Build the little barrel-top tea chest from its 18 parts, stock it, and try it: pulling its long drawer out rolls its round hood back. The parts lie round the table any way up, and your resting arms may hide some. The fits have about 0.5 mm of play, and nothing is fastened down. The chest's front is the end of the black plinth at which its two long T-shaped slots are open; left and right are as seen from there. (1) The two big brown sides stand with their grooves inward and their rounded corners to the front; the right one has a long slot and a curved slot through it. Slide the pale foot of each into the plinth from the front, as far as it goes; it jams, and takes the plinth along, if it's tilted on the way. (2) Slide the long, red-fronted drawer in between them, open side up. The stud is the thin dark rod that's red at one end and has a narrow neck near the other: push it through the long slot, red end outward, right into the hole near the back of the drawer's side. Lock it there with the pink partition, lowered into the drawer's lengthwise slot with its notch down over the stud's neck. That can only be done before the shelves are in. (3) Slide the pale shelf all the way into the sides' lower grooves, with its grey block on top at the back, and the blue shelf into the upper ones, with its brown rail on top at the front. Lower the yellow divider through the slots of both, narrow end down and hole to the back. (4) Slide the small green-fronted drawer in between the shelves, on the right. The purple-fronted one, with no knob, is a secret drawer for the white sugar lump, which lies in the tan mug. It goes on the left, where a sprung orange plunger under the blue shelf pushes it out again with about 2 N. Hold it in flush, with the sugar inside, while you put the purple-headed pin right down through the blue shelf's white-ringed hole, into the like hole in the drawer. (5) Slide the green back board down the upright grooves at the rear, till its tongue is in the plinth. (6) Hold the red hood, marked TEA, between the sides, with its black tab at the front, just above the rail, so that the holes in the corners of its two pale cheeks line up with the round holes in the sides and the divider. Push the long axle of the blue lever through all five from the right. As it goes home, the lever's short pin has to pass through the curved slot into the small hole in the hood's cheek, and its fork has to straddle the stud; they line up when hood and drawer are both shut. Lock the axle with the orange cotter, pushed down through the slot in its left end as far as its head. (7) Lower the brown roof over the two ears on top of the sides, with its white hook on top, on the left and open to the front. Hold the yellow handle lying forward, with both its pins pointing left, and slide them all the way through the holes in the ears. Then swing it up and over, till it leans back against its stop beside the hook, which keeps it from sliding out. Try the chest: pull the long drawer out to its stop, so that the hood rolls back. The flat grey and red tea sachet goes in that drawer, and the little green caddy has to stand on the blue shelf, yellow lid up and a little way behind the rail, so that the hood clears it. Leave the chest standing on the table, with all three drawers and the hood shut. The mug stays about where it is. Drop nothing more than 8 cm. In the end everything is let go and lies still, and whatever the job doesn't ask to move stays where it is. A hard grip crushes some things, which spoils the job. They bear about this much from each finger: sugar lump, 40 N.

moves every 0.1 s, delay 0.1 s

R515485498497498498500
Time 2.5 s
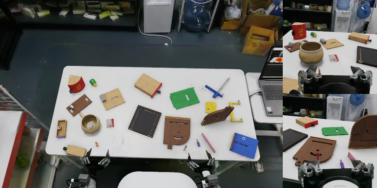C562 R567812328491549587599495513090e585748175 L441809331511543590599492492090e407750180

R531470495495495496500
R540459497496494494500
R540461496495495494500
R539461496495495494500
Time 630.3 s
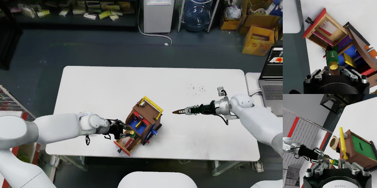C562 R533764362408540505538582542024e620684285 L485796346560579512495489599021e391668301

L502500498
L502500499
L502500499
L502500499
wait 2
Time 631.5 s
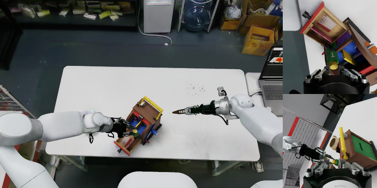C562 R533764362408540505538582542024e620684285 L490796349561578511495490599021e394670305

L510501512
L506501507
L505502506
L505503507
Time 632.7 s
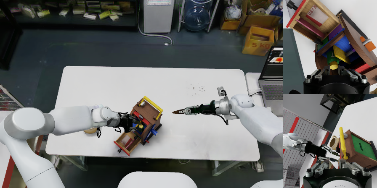C562 R533764362408540505538582542024e620684285 L496800356562578511495490599021e401674311

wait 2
L500502501
L500503501
L500504500
L500503501
L500504501
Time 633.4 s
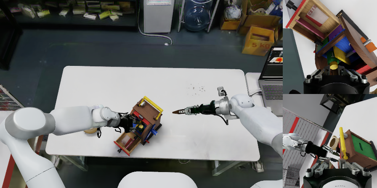C562 R533764362408540505538582542024e620684285 L496801356562578511495490599021e401675311

L500504501
L500502501
hold
hold
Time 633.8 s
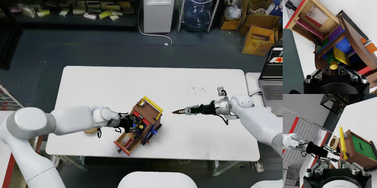C562 R533764362408540505538582542024e620684285 L496802356562578511495490599021e401675312

hold
hold
L500501500500500500514
L500501500500500500507
L500500500500500500505
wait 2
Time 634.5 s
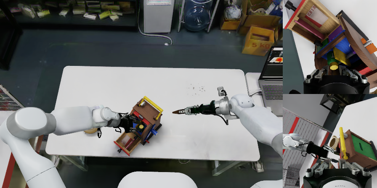C562 R533764362408540505538582542024e620684285 L496802356562578511495490599029e401675311

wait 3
L498498500
L497496499
L495494499
L494494498
L489489498
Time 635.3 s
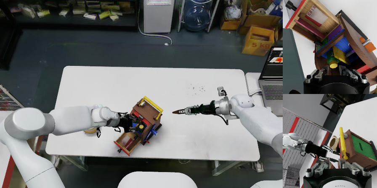C562 R533764362408540505538582542024e620684285 L495800356562577511495490599029e400674310

L485485496
L484482497
L484483496
L490490498
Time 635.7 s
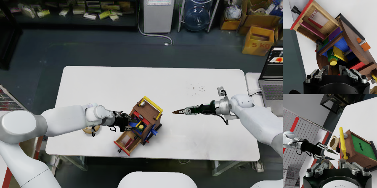C562 R533764362408540505538582542024e620684285 L490793355562577511495490599029e396670306

L496497499
L499501498
L499501499
hold
L499501499
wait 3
L492507493496495496500
L485513487491490492500
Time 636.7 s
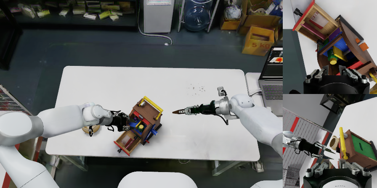C562 R533764362408540505538582542024e620684285 L488792355564576511493491599029e392671303

L480520482488487490500
L482520483489487490500
L481520483489487491500
L481519483489488491500
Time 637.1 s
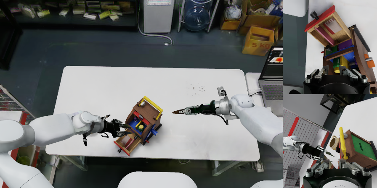C562 R533764362408540505538582542024e620684285 L481798349571570512476508597029e385677299

L481518484489488490500
L481519484489487490500
L481520484489487491500
L481520483489487491500
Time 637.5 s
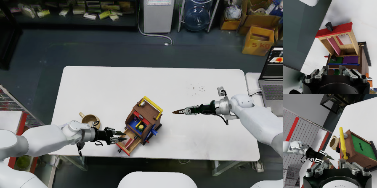C562 R533764362408540505538582542024e620684285 L473806342579560515461530587029e377687293

L481520484489487490500
L480520483489488490500
L480520483490488491500
L481519485490487491500
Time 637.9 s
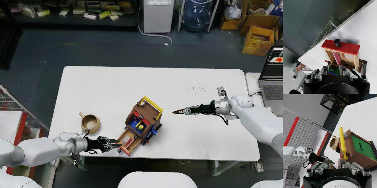C562 R533764362408540505538582542024e620684285 L467812337583552520453547575029e373694288

L489512490494493495500
L489511492495494496500
L490509493494492494500
L487513489493492495500
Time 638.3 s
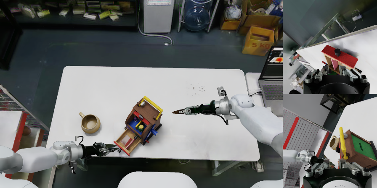C562 R533764362408540505538582542024e620684285 L461817332585546526449560561029e370700285

L493507494496496497500e502504503
L495505497497497497500e503503506
L494506496497497497500
L493508494497496498500
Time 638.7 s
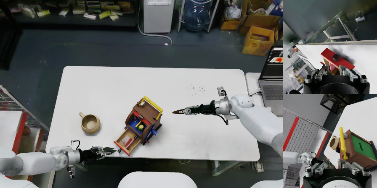C562 R533764362408540505538582542024e620684285 L458819330586543528449566555029e370702285

L494507494497496498500
L495505496497497497500
L495505497498497497500e504503506
L495505497498496498500e504502507
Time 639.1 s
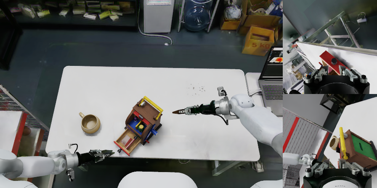C562 R533764362408540505538582542024e620684285 L456821329586541532448570549029e370704285

L497505495
L498502498
hold
hold
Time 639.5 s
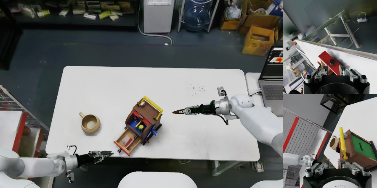C562 R533764362408540505538582542024e620684285 L455822328585541532448571547029e372705287

hold
L509505503
L516507505499500500500
L518506505
L514505505
L511505504500500501500e510502513
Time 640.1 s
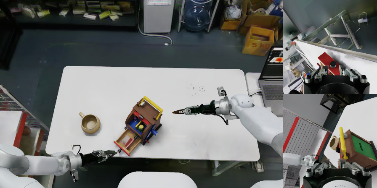C562 R533764362408540505538582542024e620684285 L461825329585541532448572547029e374707290

L507503503e508499512
L506502501
L506502502
L506502502
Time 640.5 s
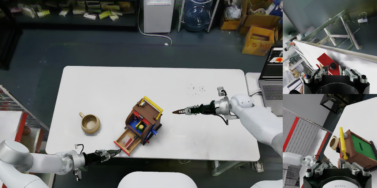C562 R533764362408540505538582542024e620684285 L464826330585542532447571547029e377708293

L506502502
L506502503
L506502503499500500500
L504501502e505499506
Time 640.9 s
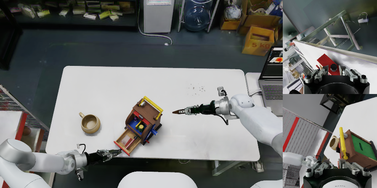C562 R533764362408540505538582542024e620684285 L466827330585542531447571546029e378708295

L501500502e504498505
L500499500501500500472
L499499501501500500472
L500500500500500500484
